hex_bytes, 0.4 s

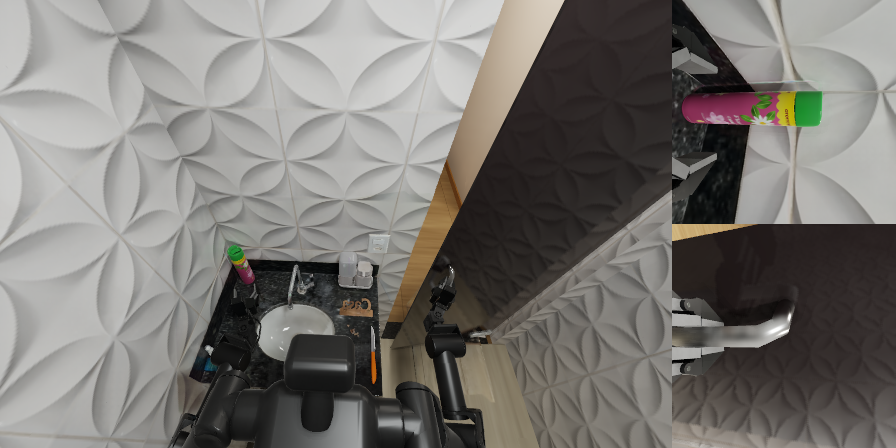R 470 1026 549, 53 14 84, 85 1 -53, 18. L -396 1051 534, -28 13 95, 96 -1 28, 78. Camera 1187, 0 76 65, 100 1 0

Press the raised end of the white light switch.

7C29F06428867FA7E6DC680080080080080080042C
